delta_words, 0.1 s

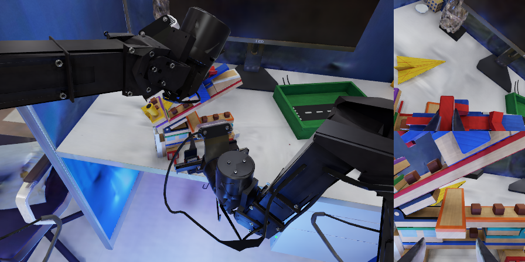R 23 427 405, -30 9 95, 95 0 30, 48. L -22 278 458, -4 45 89, 85 -45 27, 12. Camera 536, 2 71 71, 100 -3 0

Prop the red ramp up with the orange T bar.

R right 0 tipaway 0 close 1 L left 18 up 9 near 6 tipaway 3 tipright 8 close 12
